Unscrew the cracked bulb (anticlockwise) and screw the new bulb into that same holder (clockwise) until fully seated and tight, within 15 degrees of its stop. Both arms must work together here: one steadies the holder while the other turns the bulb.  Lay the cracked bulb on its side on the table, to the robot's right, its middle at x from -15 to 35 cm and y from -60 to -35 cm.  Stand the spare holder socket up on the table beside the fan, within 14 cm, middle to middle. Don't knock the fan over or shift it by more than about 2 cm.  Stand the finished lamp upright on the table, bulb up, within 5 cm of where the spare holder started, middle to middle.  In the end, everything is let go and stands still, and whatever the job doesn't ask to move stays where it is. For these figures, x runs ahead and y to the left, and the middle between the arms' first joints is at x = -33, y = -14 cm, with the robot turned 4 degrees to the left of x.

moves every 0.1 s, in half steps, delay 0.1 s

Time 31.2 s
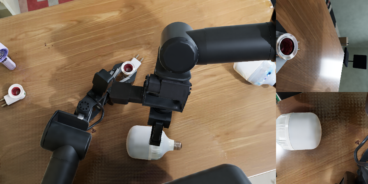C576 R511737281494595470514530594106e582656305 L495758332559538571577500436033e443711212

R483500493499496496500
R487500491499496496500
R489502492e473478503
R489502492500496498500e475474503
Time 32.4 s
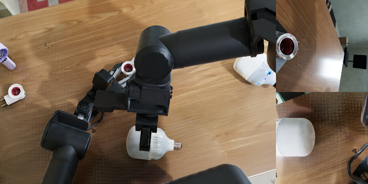C576 R506737278500595469511531594106e570650306 L495758332559538571577500436033e443711212

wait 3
R499506496
R499512494
R499530485
R499544482
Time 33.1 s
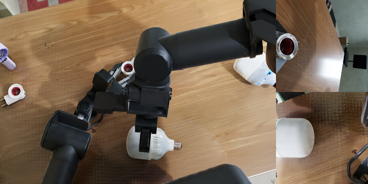C576 R505740277500595469511530595106e570652306 L495758332559538571577500436033e443711212

R502552478
R502556480
R502554480
R502552480
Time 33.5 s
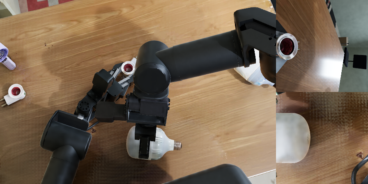C576 R505751273500595470510530595106e569659305 L495758332559538571577500436033e443711212

R500530488
R502516492
R499514496
R501510496500502500460
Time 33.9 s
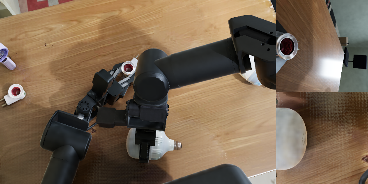C576 R505756271500595469510530595106e568662303 L495758332559538571577500436033e443711212

R502504498500502500460
R502502500500500500460
R502502500500500498460
R502502500500500498460
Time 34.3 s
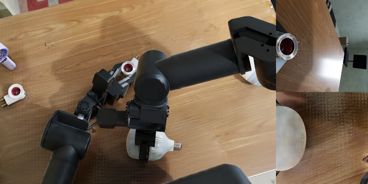C576 R505756271500595469511531595096e568663303 L495758332559538571577500436033e443711212

R502502500500500500460
R502492502
R502484502
R501470506
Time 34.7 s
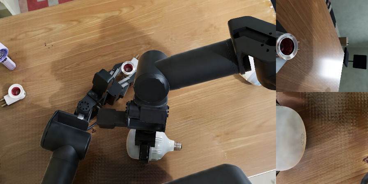C576 R506755271500595469511531595096e568662304 L495758332559538571577500436033e443711212

R500460508
R498466510
R498474508
R499486504
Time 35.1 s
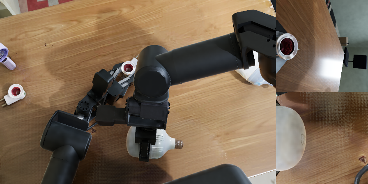C576 R506748271500595469511531595096e569658305 L495758332559538571577500436033e443711212

R499494504
hold
hold
R500494508501500504490
R501490516500500510490
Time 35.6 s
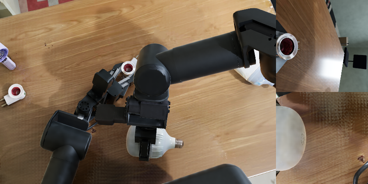C576 R506747272499595470510530595096e572658305 L495758332559538571577500436033e443711212

R502480533500502522490
R502472545500502531490
R502466553499504536490
R502466553499502538490
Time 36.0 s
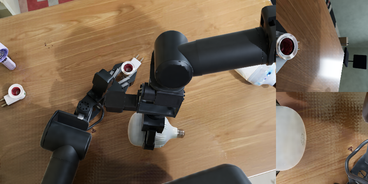C576 R506743282479593470504532595096e586657304 L495758332559538571577500436033e443711212

R506466556501502537490
R506464554501504537490
R506466556499504538490
R507468556499502536490e578510464
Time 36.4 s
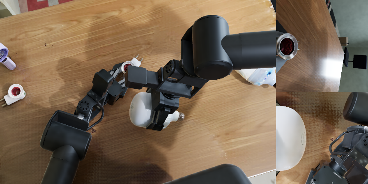C576 R506735294453583471496531595096e605657300 L495758332559538571577500436033e443711212

R506470554501502537490e566516464
R498470553501504539490
R493478549499504536490
R485482548499504536490
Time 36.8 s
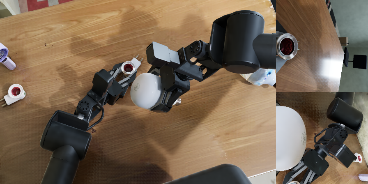C576 R505728305432567472488528595096e616659294 L495758332559538571577500436033e443711212

R479484545499504536490
R477486546499504536490
R475486546499504536490
R474486542499502536490
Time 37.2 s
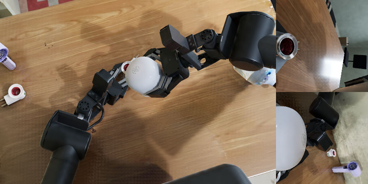C576 R500724314415545473482524595096e616665291 L495758332559538571577500436033e443711212

R474486542501502537490
R475486546501504537490
R475490544499504536490
R476494540498504532490e451560489
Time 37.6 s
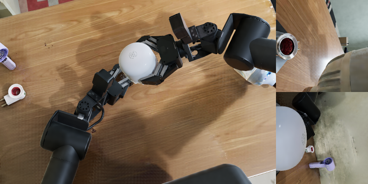C576 R494719323406520473477518596096e610674290 L495758332559538571577500436033e443711212

R483500527498502520490e463546489
R485502524499504516490
R485504524501502516490
R486508520499502516490
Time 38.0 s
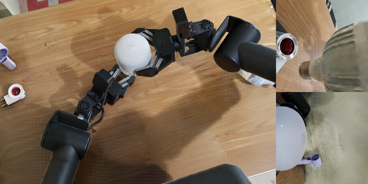C576 R491719327404507474475514596096e602682289 L495758332559538571577500436033e443711212

R488508518500502512490
R491506513500502508490
R494502511501502506490
R496502509499502506490
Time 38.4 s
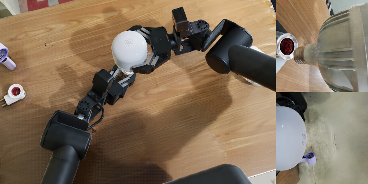C576 R489721330403500474475512596096e595687288 L495758332559538571577500436033e443711212

R494504511498502508490
R494506511500502508490
R494506509501502506490
R499502506
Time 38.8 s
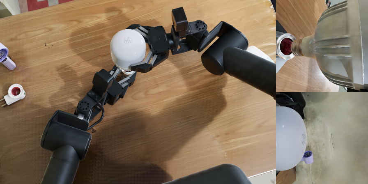C576 R488722331403495475475511596096e591689288 L495758332559538571577500436033e443711212

hold
hold
hold
R502502502
R502504502
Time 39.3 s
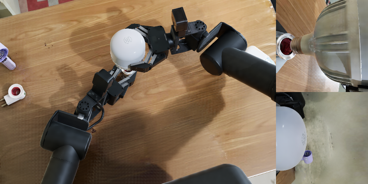C576 R488722332403495475475511596096e590689288 L495758332559538571577500436033e443711212

R500510500
R498514500498500498490
R498518498
R499520496
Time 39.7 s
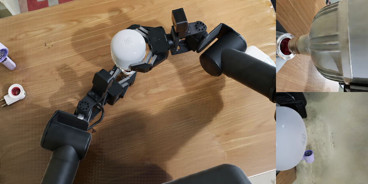C576 R488724332403496476475512596096e588690287 L495758332559538571577500436033e443711212

R499522496
R499522496
R500516498
R500510498
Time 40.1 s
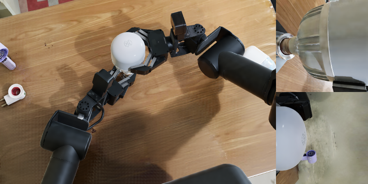C576 R487727331403496475475512596096e586691286 L495758332559538571577500436033e443711212

R500506500500504500490
R500504502500510498490
R499504504500522498490
R501504504499530496490
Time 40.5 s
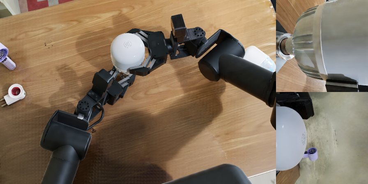C576 R487728332401497484484512598096e590692285 L494757332559538572577501436033e443711212

R504506503499534496490 L505500497
R506506503499536496490 L505500497
R505504505499536496490 L503500496
R505504505497536493490 L503500496
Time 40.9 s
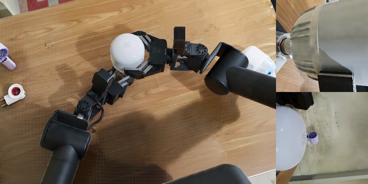C576 R487729333401500511511512599096e600693281 L495757332559538571577500436033e443711212

R505506505497536493490e532510472
R505504505499536496490e524516470
R507502507498538498490
R507502505499538496490
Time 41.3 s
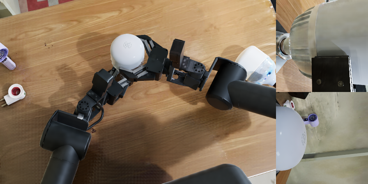C576 R487730335408503538538513592096e605694276 L495758332559538571577500436033e443711212

R507502507497538493490
R507502507497536493490
R507502505499536496490
R507502507499538496490
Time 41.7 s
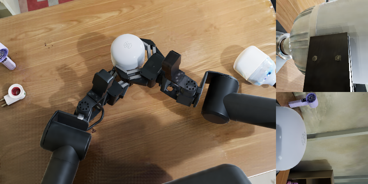C576 R488730336422507562562512577096e605697273 L495758332559538571577500436033e443711212

R507502507499538494490
R507502505499538494490
R507502505499538496490e468528474
R507502505499536496490e465530471
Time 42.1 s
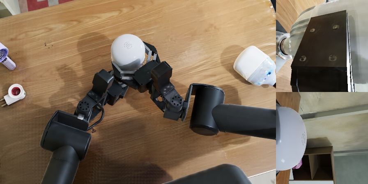C576 R490730337443510581582509557096e599701270 L495758332559538571577500436033e443711212

R509502506497538495490
R509502506497538495490
R507500503499536496490
R507500503499534494490
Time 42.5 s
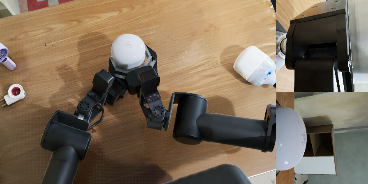C576 R492730338468513594595507532096e591706266 L495757331560537571577500436033e443711212

R506502503499528496490
R506502503501524496490
R504502503500516498490
R504502503500510498490
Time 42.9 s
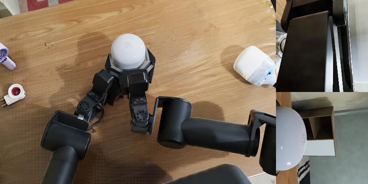C576 R492730339484514598599505516096e583708264 L495758332559538571577500436033e443711212

R504500501500506498490
R504500503
R504500503
R504500503
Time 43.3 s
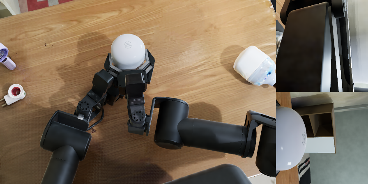C576 R492730339486514598599504514096e582708263 L495758331559538571577500436033e443711212

R504500503
R504500503
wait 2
R504500501500502500514
R502500500500500500511
R502500500500500500509
R496500497
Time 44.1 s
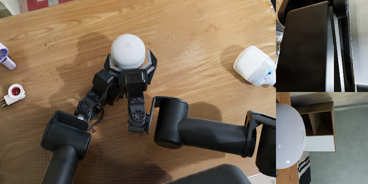C576 R493730339487514598599504512106e582708263 L495758332559538571577500436033e443711212

R494500497
R494500497
R494500497
R495500493500494500500
R494500489500488502500
R498500479500478502500
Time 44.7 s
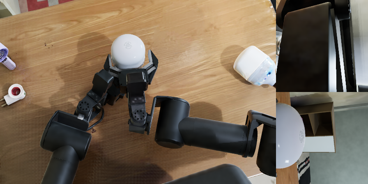C576 R493730339484514598599505515106e585708264 L495758332559538571577500436033e443711212

R499500471499472504500
R507498463501468504500 L496490497500498500490
R510498457501464504500 L493482495500494500490
R525498456499466504500 L479478482500484500490
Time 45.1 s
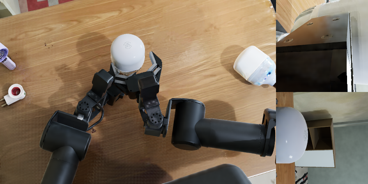C576 R494729333462512592592507537106e597705264 L494756331558538572578500437033e442711209

R535494458499470504500 L465482469500474500490
R550490471498480500500 L457492459500470498490
R562486483495490495500 L456500455500468498490
R547486491497494495500e553474488 L468504465498476500490
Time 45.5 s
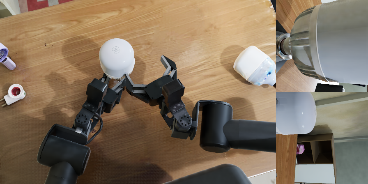C576 R505727328450514585586508550106e612698264 L485753325541537584590501456033e442711199

R547484497497498495500e548476485 L470502466498478500490
R561484501495502495500 L460496466500472500490
R552484504497502495500 L468502465498476500490
R533490500 L464502463498474498490
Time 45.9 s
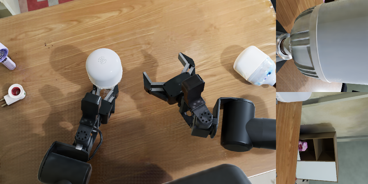C576 R516724329451517585587505549106e622692262 L478754318525538589596501472033e444711188

R523494498498500498500 L459500461500470498490
R517496497 L472502468500478498490
R507498497 L478500475500482500490
R499500496 L476500479500482500490
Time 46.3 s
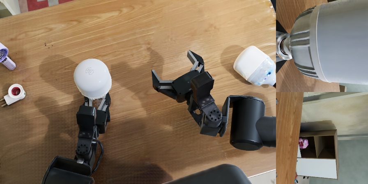C576 R519723330452518586587504549106e626689262 L470754312509538592599501490033e447710180

R497500495 L479502480500484498490
R497500495 L483500482500486500490
R497500495 L490498490500492500490
R497500495 L495504493
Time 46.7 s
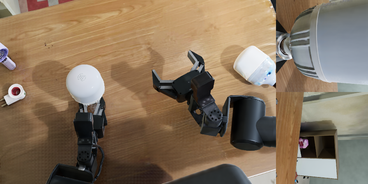C576 R519723330451518585587504549106e626689262 L466755309501538592600500499033e450709177

R499502496 L495508495502496500490
L497512495
L497514493500496500490
L499508496
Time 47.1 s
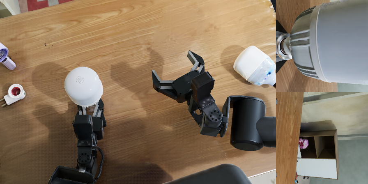C576 R519723329451518585587505549106e626689262 L465756308499538593600501501033e451709176

L500508498
L502508500
L502506500
hold
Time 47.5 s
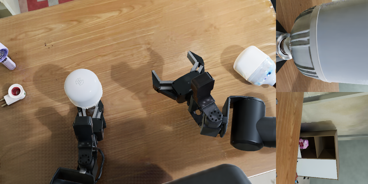C576 R519723329451518585587505549106e626689262 L465758308498538593600501502033e451709176

hold
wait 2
L502500500500500498532
L502500500500500498532
L502500500500500500527
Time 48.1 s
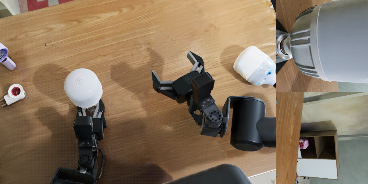C576 R519723329451518585587505549106e626689262 L465758308498538593600500502056e451710176

L500500500500500500509
hold
hold
hold
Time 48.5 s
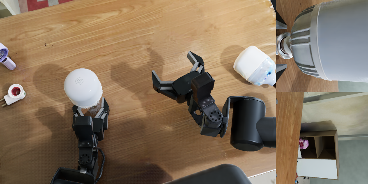C576 R519723329451518585587505549106e626689262 L465758308498538593600500502064e451709175

hold
L500496488
L500492478
L500490467
L499488465
L500490467
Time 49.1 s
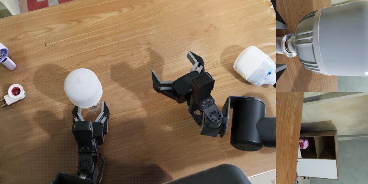C576 R519723329451518585587505549106e626689262 L466755303499537593600500502064e451707172

L499492473
L500494480
L499496485
L498496487
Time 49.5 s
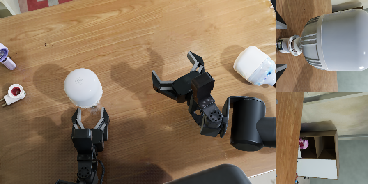C576 R519723329451518585587505549106e626689262 L466754299499537593600500502064e450705168

L499496485
L499496485
L499496484
L498496487
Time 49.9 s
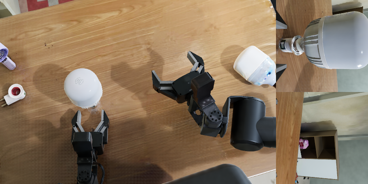C576 R519723329451518585587505549106e626689262 L466753297499537593600500502064e449704166

L499498494
hold
hold
hold
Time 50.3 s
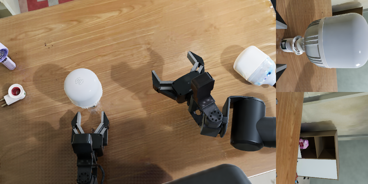C576 R519723329451518585587505549106e626689262 L466753296499537593600500502064e449704165

hold
hold
hold
hold
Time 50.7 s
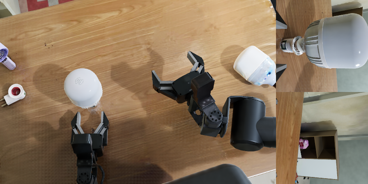C576 R519723329451518585587505549106e626689262 L466753296498537593600500502064e449704165

hold
hold
hold
hold
